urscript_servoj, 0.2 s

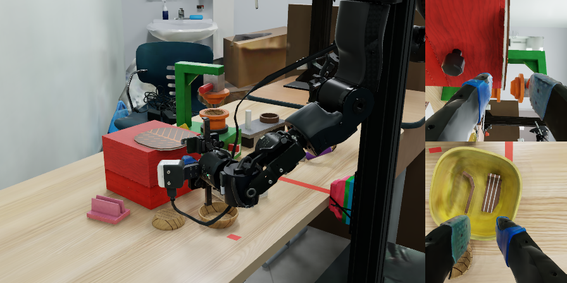R joints -3 37 -1 84 37 2 -57, 282 -299 96, 41 -1 -91, -3 -100 -1, 18. L joints -5 -5 -57 49 -87 -34 79, 296 243 134, 92 -40 -4, 3 -1 100, 29. Camera -266 912 470, 56 -75 -34, -80 -60 -1
servoj([-0.0460, 0.6439, -0.0167, 1.4747, 0.6489, 0.0412, -0.9967]) # right
rq_move(206) # right
servoj([-0.0837, -0.0861, -1.0006, 0.8591, -1.5172, -0.5905, 1.3773]) # left
rq_move(176) # left

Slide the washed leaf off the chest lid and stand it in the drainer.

rq_move(207) # right
servoj([-0.0865, -0.0801, -1.0011, 0.8605, -1.5161, -0.5989, 1.3704]) # left
rq_move(173) # left
